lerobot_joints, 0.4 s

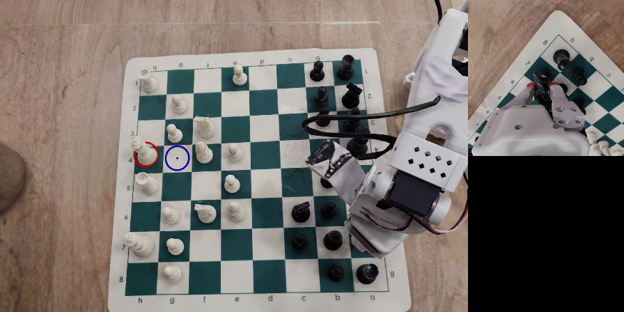R joints -61 4 18 69 -19, 102 171 45, 2 -2 -100, 77 63 0, 16. Camera 201 262 558, 8 -35 -93, -100 3 -10
{"j1.pos": -60.9, "j2.pos": 4.3, "j3.pos": 17.7, "j4.pos": 68.6, "j5.pos": -18.6, "grip.pos": 14}

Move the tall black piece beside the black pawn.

{"j1.pos": -60.7, "j2.pos": 2.9, "j3.pos": 14.0, "j4.pos": 73.6, "j5.pos": -18.3, "grip.pos": 0}
